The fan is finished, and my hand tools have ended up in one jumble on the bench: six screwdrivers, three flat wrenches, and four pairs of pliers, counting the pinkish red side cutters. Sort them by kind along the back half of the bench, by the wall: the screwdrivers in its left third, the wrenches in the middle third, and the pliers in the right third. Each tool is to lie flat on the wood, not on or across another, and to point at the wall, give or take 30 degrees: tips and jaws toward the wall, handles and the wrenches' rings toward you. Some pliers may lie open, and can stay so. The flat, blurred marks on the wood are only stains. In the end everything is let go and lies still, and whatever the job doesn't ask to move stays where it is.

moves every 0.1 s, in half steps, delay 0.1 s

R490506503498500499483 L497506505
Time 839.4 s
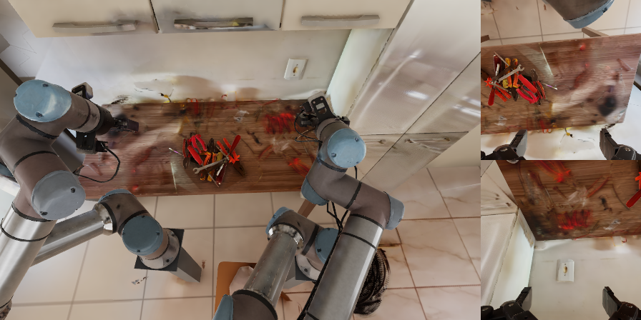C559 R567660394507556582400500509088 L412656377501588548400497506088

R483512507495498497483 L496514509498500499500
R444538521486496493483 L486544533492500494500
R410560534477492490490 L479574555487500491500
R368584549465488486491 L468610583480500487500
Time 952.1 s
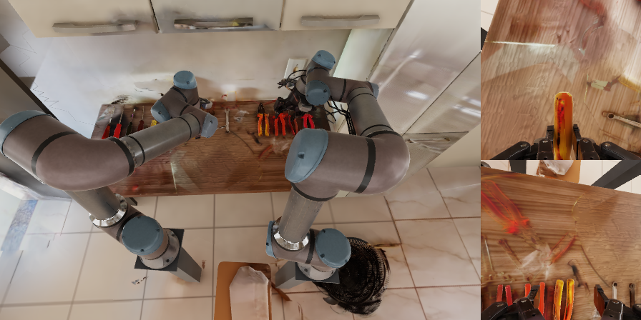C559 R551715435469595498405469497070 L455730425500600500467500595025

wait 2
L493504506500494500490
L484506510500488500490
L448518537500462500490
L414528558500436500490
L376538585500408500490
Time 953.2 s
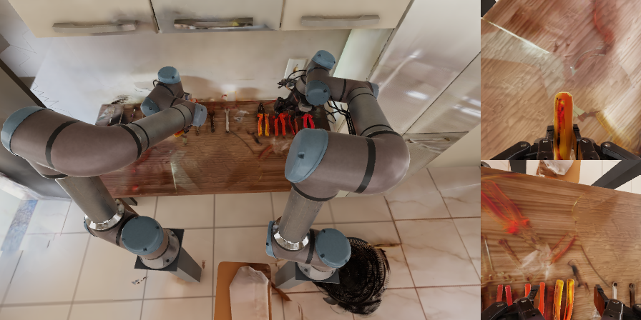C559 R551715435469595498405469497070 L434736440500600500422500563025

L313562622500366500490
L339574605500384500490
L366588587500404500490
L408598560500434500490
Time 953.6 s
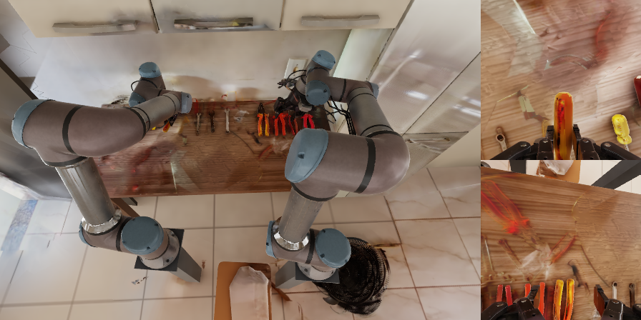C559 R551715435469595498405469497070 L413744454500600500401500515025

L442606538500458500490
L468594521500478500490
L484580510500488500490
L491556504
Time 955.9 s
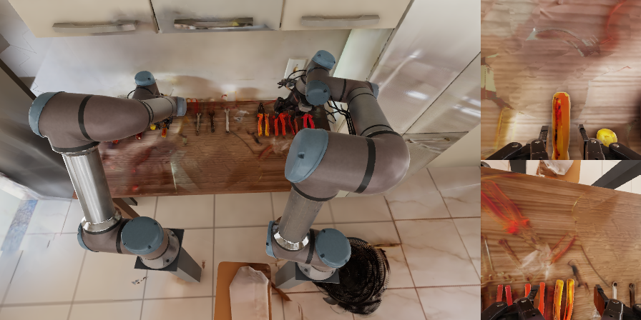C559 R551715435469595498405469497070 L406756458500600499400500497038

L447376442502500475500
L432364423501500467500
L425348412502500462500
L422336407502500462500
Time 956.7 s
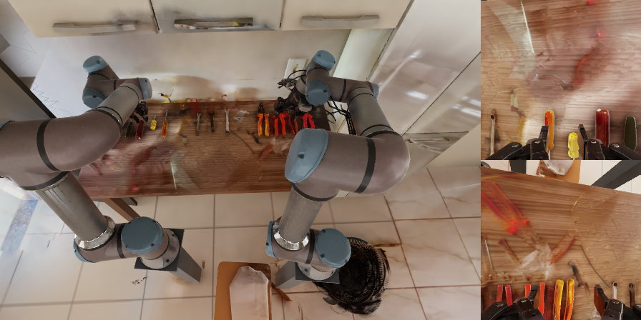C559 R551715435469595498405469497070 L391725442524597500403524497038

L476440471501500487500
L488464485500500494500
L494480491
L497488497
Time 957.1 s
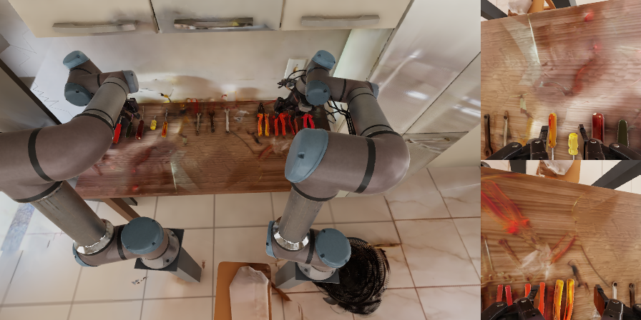C559 R551715435469595498405469497070 L387716438530595500405530497038

L499494498
L500496500
hold
hold
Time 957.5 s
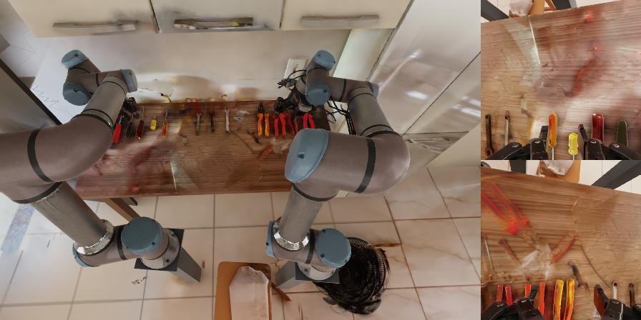C559 R551715435469595498405469497070 L387715438531595500405531497038

hold
hold
hold
hold
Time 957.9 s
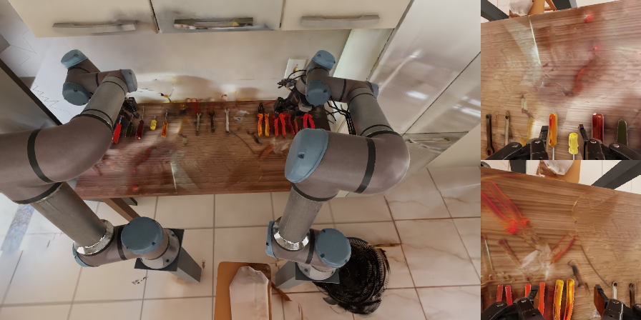C559 R551715435469595498405469497070 L387715438531595500405531497038

hold
hold
hold
hold
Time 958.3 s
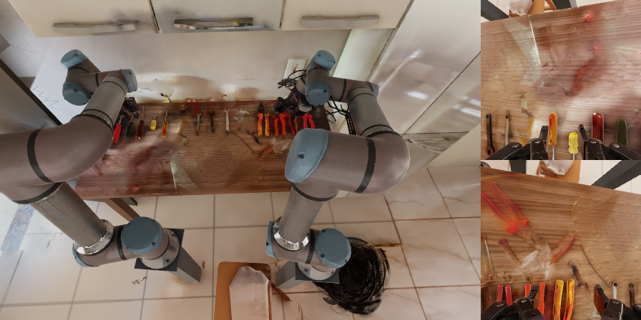C559 R551715435469595498405469497070 L387715438530595501405530497038

hold
hold
hold
hold
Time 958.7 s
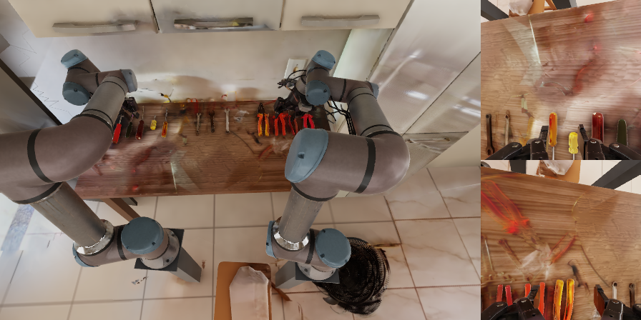C559 R551715435469595498405469497070 L387715438530595501405530497038

done
